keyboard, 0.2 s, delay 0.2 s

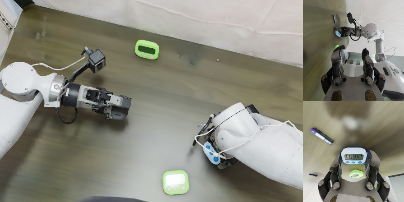R 183 1033 163, 0 100 0, 54 0 -84, 72. L -62 871 243, 97 14 -17, 14 -99 -3, 49. Camera 1044, 0 96 28, 100 0 0

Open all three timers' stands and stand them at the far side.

R> a1 r12 w2 i4 q4 x41 L> x1
